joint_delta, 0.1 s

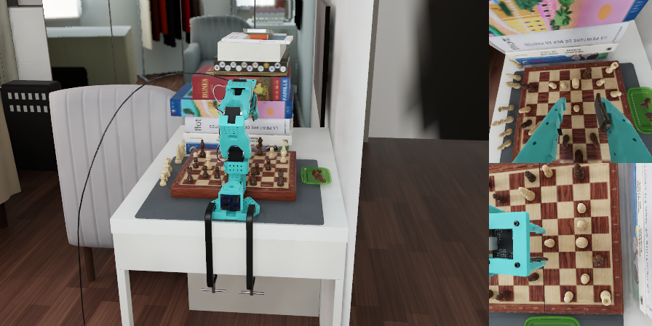R joints -1 -41 31 52 -91, 223 -7 150, 76 2 -65, -2 -100 -6, 23. Camera -1045 -149 492, 93 11 -34, 12 -99 -1

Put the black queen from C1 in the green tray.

R518617432501496499
